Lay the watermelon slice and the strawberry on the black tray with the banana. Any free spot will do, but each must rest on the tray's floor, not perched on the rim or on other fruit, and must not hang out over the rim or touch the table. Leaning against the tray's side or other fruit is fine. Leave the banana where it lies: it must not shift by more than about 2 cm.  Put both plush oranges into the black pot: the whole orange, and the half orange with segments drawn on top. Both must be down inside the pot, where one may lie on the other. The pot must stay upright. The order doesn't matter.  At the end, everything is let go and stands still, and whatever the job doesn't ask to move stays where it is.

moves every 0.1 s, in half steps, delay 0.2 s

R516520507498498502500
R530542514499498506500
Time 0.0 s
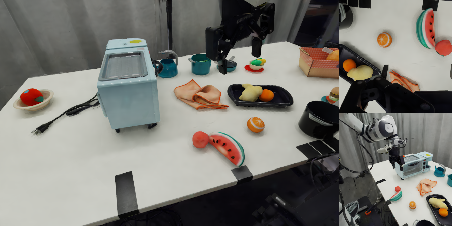C539 R541546345523597506411523461088e597433256

R544560521498496509500
R553570527496494511500
R555572529496494511500
R554572529497494513500
R549572528497494513500
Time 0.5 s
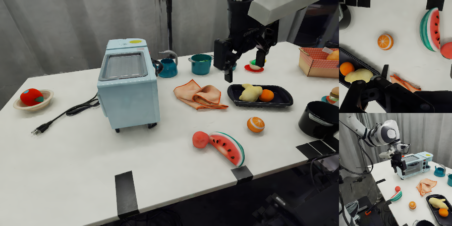C539 R547554347520598505411520460088e597433258

R549570528497494513500
R547570527497494513500
R547570527497494513500
R547570527497494513500
R547572529497494513500
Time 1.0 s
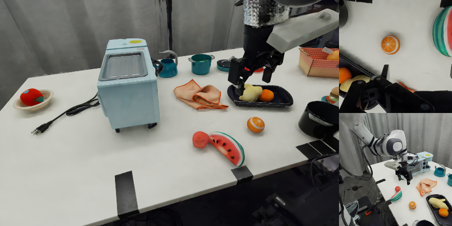C539 R557567351514599503410514458088e597434265

R547572529497494513500
R547572529497494513500
R531552522498494511500
R527548521500494510500
R523544520500494508500
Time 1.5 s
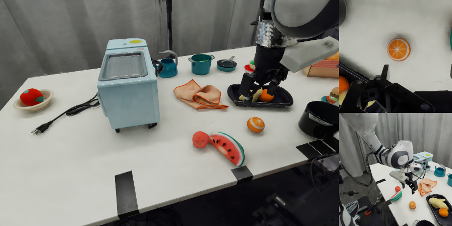C539 R567580355507600501411507455088e596436275

R525542519500496508500
R520532516499496506500
R516530515501496506500
R512526516501496506500
R509524514501498506500
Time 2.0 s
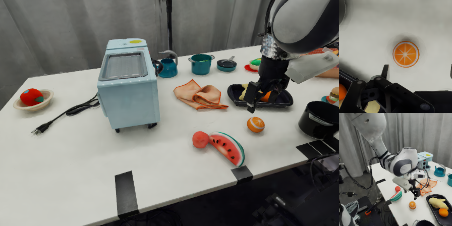C539 R571588357504600500411503454088e595438283

R509522514
R509520514
R510520516
R508520517501496504500
R508516517501496504500
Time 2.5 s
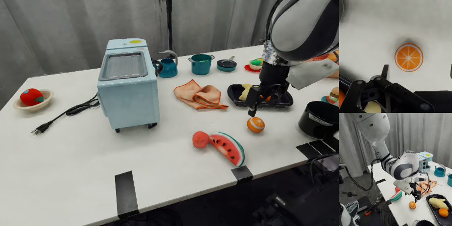C539 R572592357502600499412501453088e594439287

R506510517
R504506518
R501502516
R501500514
R501500512
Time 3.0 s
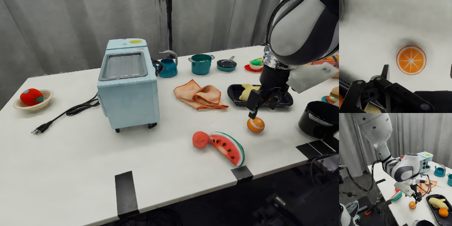C539 R573595358501600499412501453088e594440289

R502500508
R501502504
hold
hold
hold
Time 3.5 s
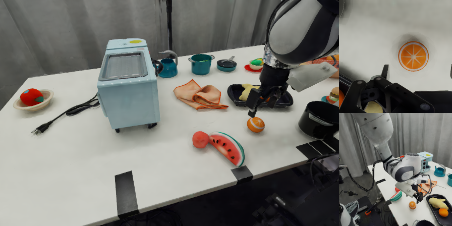C539 R573595360500600500412500452088e594441290

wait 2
R500522500
R500542500
R502546500
R502552500
R502548502
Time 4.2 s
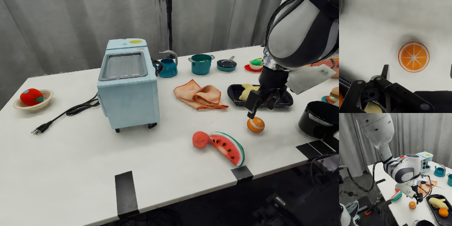C539 R573597360500600500412500452088e594442292

R501542504
R501534506
R501528504
R501522504
R501520504
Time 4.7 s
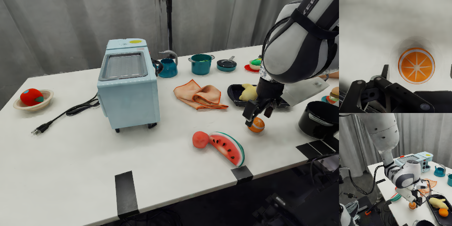C539 R574605359499600499412499452088e592446299

R500518502
R500516502
R500514502
R500512502
R500508502502498498460
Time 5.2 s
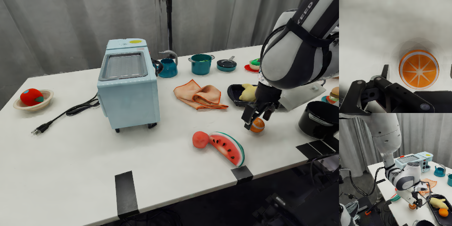C539 R574609359499600499412499453088e592448302

R500504500502498498460
R500502500502498498460
R498500500502498498460
R498500500502498498460
R498500498502500498460
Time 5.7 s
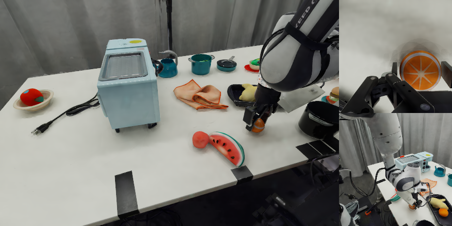C539 R574610360499600500412499453060e591449303

R500500498500500500460
R500500498500502500460
R500500498500502500460
R500500498500502500460
hold
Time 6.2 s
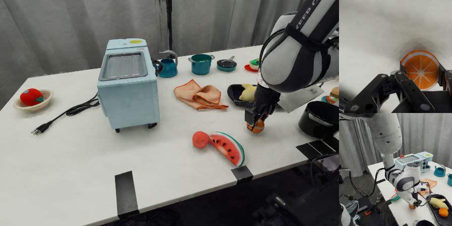C539 R574610360500600500413500451044e591449303

hold
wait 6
R500474498
R500448498
R503422497
R509400494
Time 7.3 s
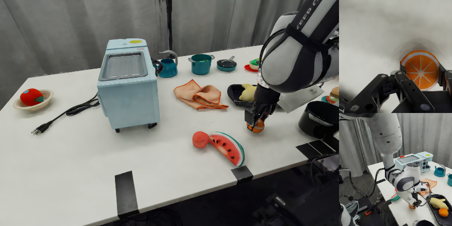C539 R574609360500600500412500452044e591448302

R524390487
R535388480
R552400474
R561412470
R571428468
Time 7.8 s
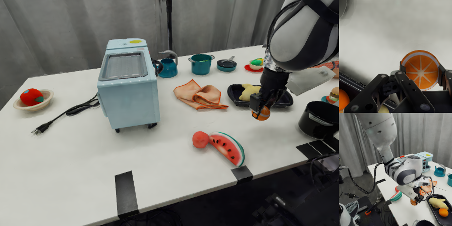C539 R577596362501600502412501453044e595442292

R577438469495496503490
R581450470495496503490
R582456472497496503490
R582464472497496503490
R580468472497496503490
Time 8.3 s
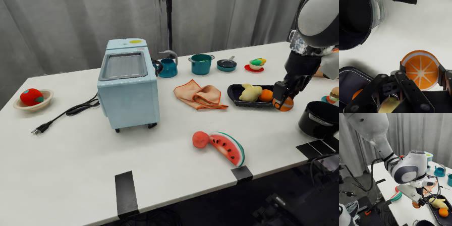C539 R591587360501600502411502454044e600437281

R580472472495496503490
R580472474497496505490
R580474474497494505490
R578476475497494505490
R553478478497494505490
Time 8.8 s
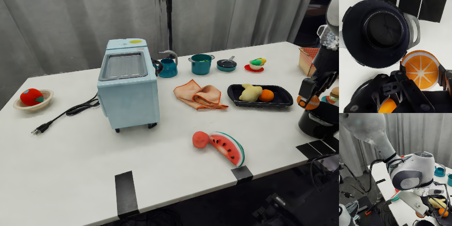C539 R608584358502600502411502454044e604436276

R545480480497494505490
R537482482497494505490
R537484482497494505490
R531484483497496505490
R525488484497496505490
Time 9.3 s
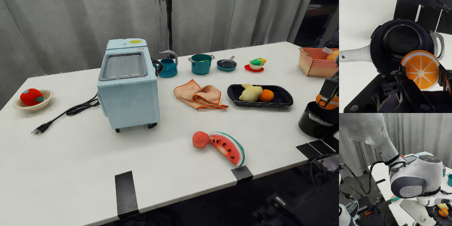C539 R620583356502600502411502454044e606435275

R517494486497494505490
R512496487497494505490
R510500488497494505490
R510504490497496505490
R512506491497496505490
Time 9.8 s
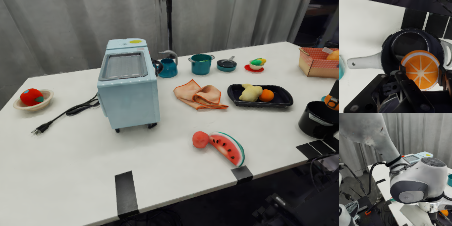C539 R625583355502600501411502454044e607435275

R513508493497496505490
R507506496499496504490
R502502500499496504490
R498500502499496504490
R499498504501496504490
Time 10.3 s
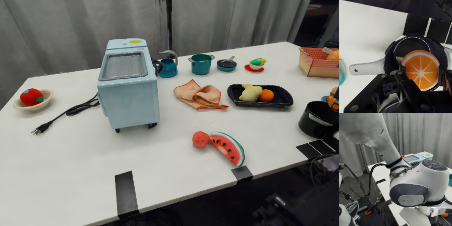C539 R627584353502600500411502454044e608435275

R499498504501496504490
R499498504
R499498504
R499498504
R499498504
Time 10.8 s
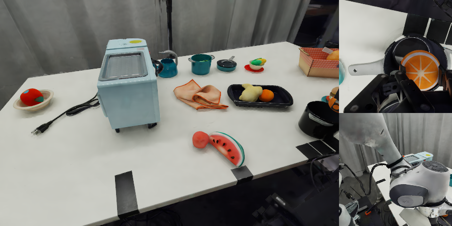C539 R627584353500600500412500453044e608435276

hold
hold
hold
hold
hold
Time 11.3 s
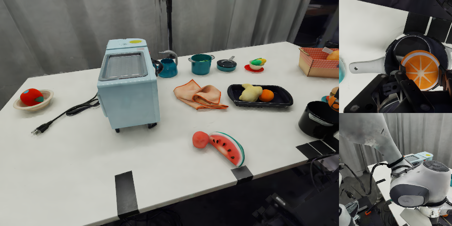C539 R627584354500600501412500452044e608435276

hold
R500526498
R500548498
R500550500
R500556502
R501552504
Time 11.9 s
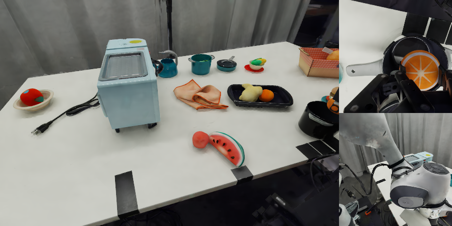C539 R627587353499600500412499453044e608436278

R502546508
R500538508
R498532509
R498526509
R496524509
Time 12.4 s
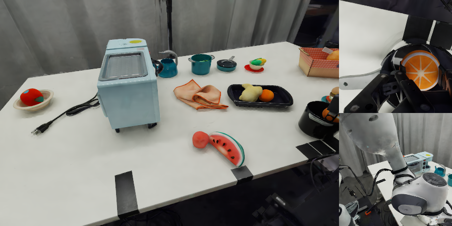C539 R628595353500600499412499453044e608439287

R497518507
R497516507
R497514507
R497512507
R499512506
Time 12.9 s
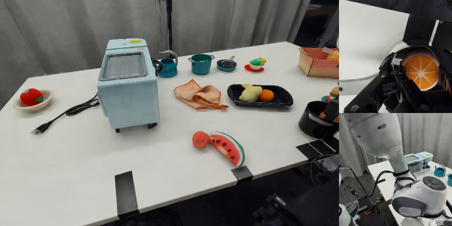C539 R627599353500600498412499453044e608441291

R499510506504498499519
R499506504504498499519
R499504504504498499519
R499500504504500501512
R499500504
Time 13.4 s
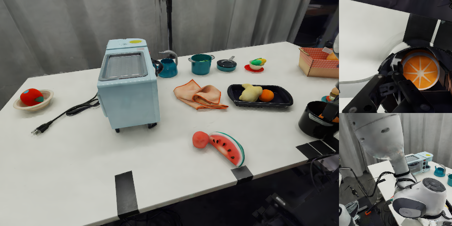C539 R627601353500600498412499452055e608442293

R499500504
hold
hold
hold
hold
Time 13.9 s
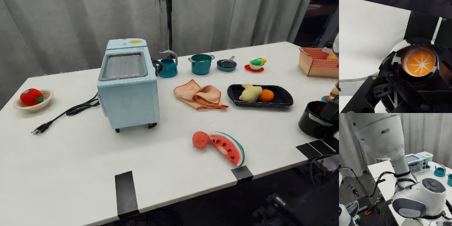C539 R627601354500600500412500452063e608442293

hold
hold
hold
hold
hold
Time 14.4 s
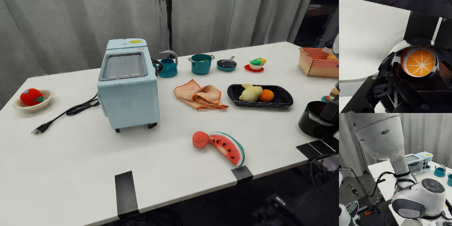C539 R627601354500600500412500452063e608442293

hold
R500468500
R500440502
R495412507
R492394508
R479396525496496499507
R470406541496492499507
R462434560496486499505
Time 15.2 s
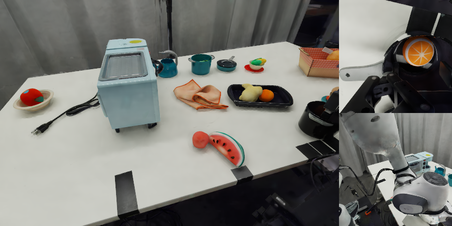C539 R627593356499600502413500451064e608439287

R458458571495484497500
R457482577493480497500
R459498583491476496500
R462514586491474496500
R464522590491472496500
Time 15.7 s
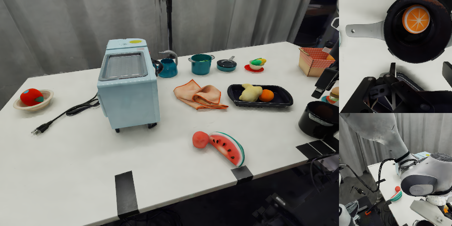C539 R619581368498600504418501442070e606437282

R465528592491470496500
R465530592491470496500
R463530594491472496500
R465528592493472495500
R478522568493480495500
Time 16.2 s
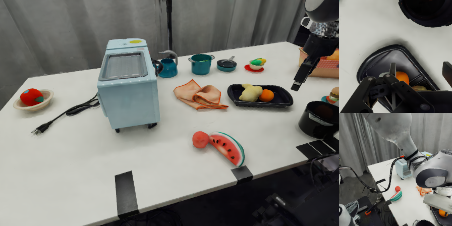C539 R611584383499600503429501429070e604442293

R481522562493480495500
R485520554493482495500
R485518552493482495500
R489516543493486495500
R493520534493488495500
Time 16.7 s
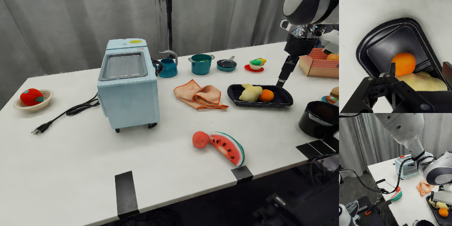C539 R605587395498600503439501421070e603447303

R498522527493488495500
R499522523493490495500
R500520518493490495500
R500518518492492493500
R501516516494492493500
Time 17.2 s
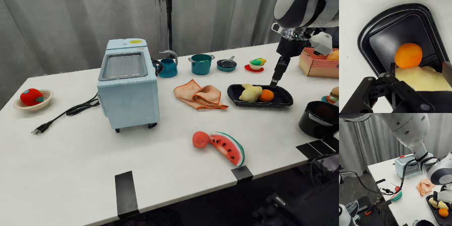C539 R602591401497600503444501417070e602451308

R500516516495492495500
R501512514495494495500
R503510512495494495500
R504506509495496495500
R506504507495496495500
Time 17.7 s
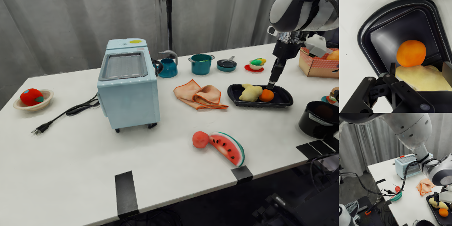C539 R601593403498600502447501416070e602453310

R507502505495498495500
R507500505495498495500
R505500503495498495500
R505500503
hold
